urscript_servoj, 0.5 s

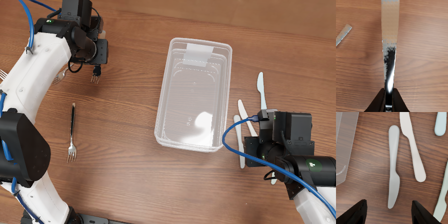R joints 9 76 54 -47 -2 -5, 289 -206 128, 35 8 -93, 22 -98 0, 45. L joints 3 119 101 -51 -1 -4, 482 275 121, 35 4 -94, 11 -99 0, 8. Camera 141 3 754, 30 5 -95, 17 -99 0
servoj([0.1488, 1.3255, 0.9415, -0.8221, -0.0346, -0.0854]) # right
rq_move(133) # right
servoj([0.0536, 2.0784, 1.7579, -0.8978, -0.0250, -0.0645]) # left
rq_move(234) # left

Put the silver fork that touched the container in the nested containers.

rq_move(132) # right
servoj([-0.2605, 1.9650, 1.8405, -1.1044, -0.2329, -0.2760]) # left
rq_move(255) # left
